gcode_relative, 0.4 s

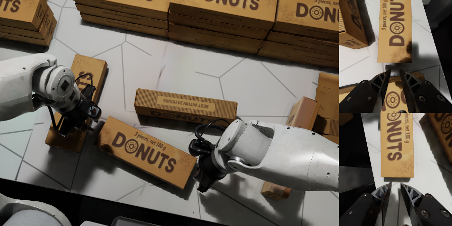R 225 -63 81, -20 31 -93, 94 -21 -28, 21. L 291 258 80, -13 -25 -96, -97 22 8, 21. Camera 106 -7 1073, 26 6 -96, 23 -97 0

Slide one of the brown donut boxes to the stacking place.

T1 G91 G1 X0.2 Y7.7 Z-33.2 A-0.3 B0.1 C0.5 S19.5
T2 G91 G1 X-1.0 Y-8.5 Z-32.5 A0.1 B0.1 C0.0 S20.0
